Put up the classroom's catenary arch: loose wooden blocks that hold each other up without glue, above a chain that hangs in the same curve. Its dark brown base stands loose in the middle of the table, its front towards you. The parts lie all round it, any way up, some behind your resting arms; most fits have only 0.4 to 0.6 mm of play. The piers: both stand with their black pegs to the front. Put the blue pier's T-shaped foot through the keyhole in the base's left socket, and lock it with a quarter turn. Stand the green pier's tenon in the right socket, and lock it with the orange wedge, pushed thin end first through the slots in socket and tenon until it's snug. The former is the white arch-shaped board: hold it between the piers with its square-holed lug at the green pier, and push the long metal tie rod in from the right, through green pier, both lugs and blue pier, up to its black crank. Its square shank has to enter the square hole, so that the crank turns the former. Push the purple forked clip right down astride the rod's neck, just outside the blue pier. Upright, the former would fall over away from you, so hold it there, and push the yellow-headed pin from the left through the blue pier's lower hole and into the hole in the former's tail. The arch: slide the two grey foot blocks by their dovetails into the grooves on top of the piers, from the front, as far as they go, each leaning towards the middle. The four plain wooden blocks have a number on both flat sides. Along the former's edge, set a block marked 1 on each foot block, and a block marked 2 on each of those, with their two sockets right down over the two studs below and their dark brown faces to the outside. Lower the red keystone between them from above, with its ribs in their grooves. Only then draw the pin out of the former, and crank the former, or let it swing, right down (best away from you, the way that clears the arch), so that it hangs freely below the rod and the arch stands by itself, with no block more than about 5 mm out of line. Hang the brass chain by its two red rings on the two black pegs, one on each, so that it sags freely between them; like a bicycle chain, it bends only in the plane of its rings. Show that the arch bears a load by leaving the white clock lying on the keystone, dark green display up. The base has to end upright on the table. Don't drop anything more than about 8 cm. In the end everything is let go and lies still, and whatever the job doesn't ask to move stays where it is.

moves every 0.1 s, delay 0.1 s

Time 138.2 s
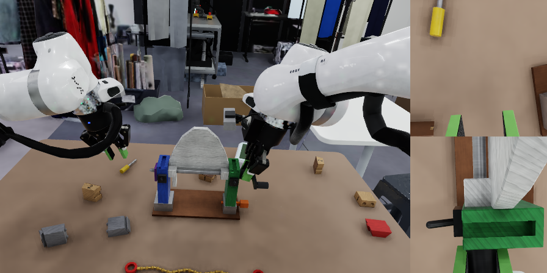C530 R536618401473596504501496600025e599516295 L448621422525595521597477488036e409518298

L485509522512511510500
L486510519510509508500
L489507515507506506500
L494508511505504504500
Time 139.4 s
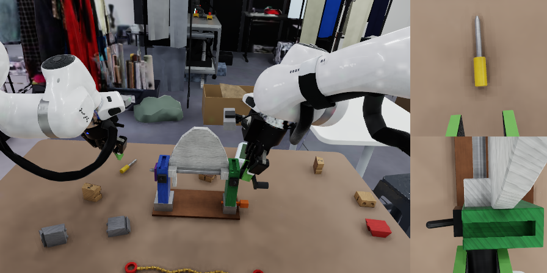C530 R536618401473596504501496600025e599516295 L441630434514591538594499467036e412521306

L499502502
L500500501
L499500501
hold
L501513506
L504526511
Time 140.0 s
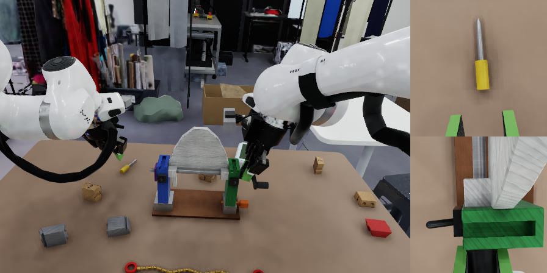C530 R536618401473596504501496600025e599516295 L441631435514591538594499466036e413522308

L505532516
L504525514
L502516509
L502513507
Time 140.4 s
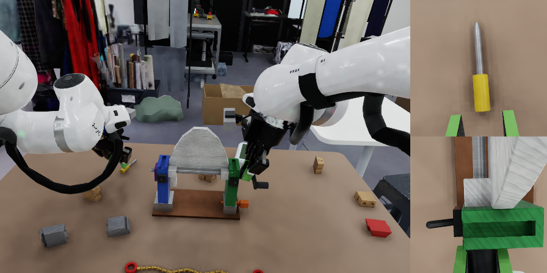C530 R536618401473596504501496600025e599516295 L443642440514591538594499466036e416526316

L502513507
L502511507
L501506505
L501505504
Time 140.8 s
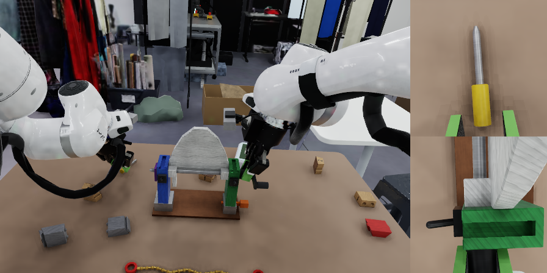C530 R536618401473596504501496600025e599516295 L443646442514591538594499466036e417529320

L501506503
L501507503
L500505504
L501503504
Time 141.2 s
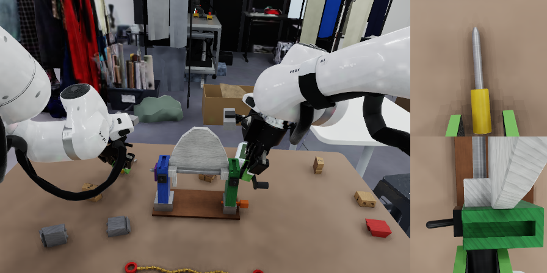C530 R536618401473596504501496600025e599516295 L444649443514591538594499466036e418530321

L500503503
L500503501
L500502501
hold
